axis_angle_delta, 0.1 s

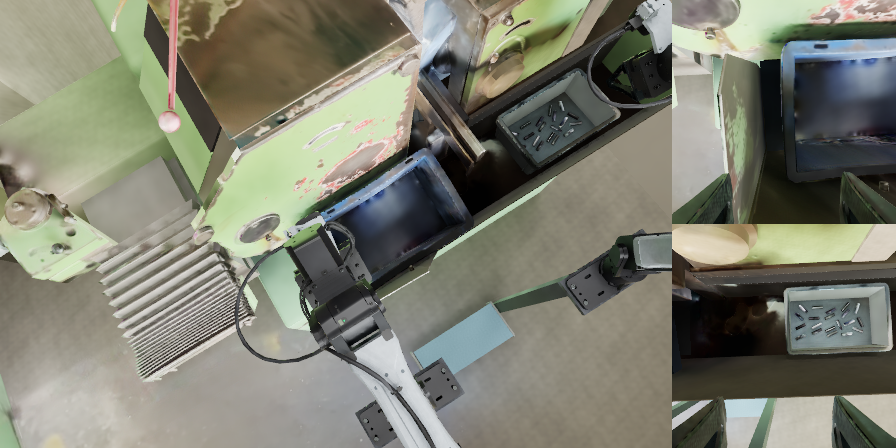R 282 -357 550, 46 1 -89, -3 -100 -3, 53. L 284 240 520, 46 -4 -89, -4 -100 3, 53. Camera 126 230 1274, 27 -5 -96, -52 -85 -10

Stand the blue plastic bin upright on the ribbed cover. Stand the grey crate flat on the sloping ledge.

right position: 0.5 -3.0 -2.1; rotation: 0.05 -0.16 0.99 3.0; gripper: 5.2
left position: 0.0 -1.3 -3.1; rotation: -0.16 -0.44 0.88 2.2; gripper: 5.2
